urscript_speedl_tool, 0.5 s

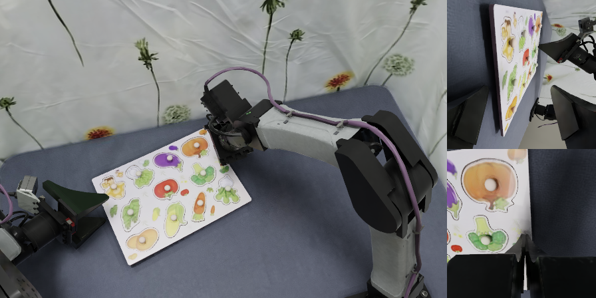R 0 781 418, -29 89 35, 89 12 43, 0. L -262 755 283, 57 36 74, 30 -93 22, 87. Camera 805, 0 87 49, 100 0 0

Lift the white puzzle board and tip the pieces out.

speedl(in_tool([0.000, -0.001, 0.000, 0.00, 0.00, 0.00]), a=5) # right
rq_move(254) # right
speedl(in_tool([0.005, 0.004, 0.007, -0.01, 0.02, 0.02]), a=5) # left
rq_move(0) # left
